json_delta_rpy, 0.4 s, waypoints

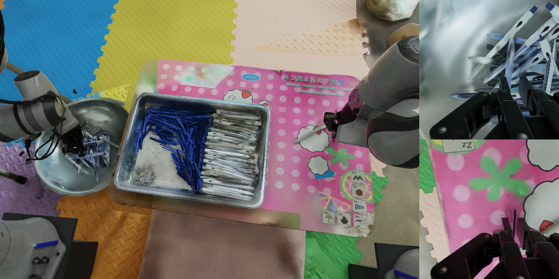R 354 -311 290, -2 -1 -100, 16 99 -1, 16. L 324 541 62, -34 -7 -94, 92 15 -35, 21. Camera 51 -8 984, 36 7 -93, 8 -100 -5

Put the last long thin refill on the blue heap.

{"right": {"position": {"x": 3.3, "y": 4.6, "z": -9.1}, "rotation": {"roll": 0.7, "pitch": -1.0, "yaw": 0.4}}, "left": {"position": {"x": 0.0, "y": 0.0, "z": 2.0}, "rotation": {"roll": -0.1, "pitch": -0.2, "yaw": 0.2}, "grip": 0.23}}
